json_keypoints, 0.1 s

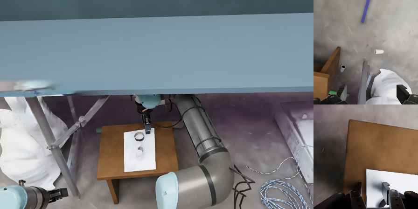R 666 -111 310, -13 1 -99, -99 10 13, 40. L 380 299 422, 48 -1 -88, -2 100 -2, 88. Camera -109 38 1233, 69 -18 -70, -28 -96 -3
{"right": {"points": [681.4, -113.0, 429.2, 695.5, -114.4, 306.3, 636.7, -108.3, 314.0]}, "left": {"points": [323.4, 299.6, 527.6, 379.2, 352.5, 420.9, 381.6, 244.9, 423.2]}}

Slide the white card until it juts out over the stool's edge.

{"right": {"points": [672.3, -108.9, 430.0, 685.8, -110.1, 307.2, 627.6, -104.1, 314.9]}, "left": {"points": [323.5, 292.1, 517.2, 380.1, 332.6, 405.6, 383.4, 226.1, 420.5]}}
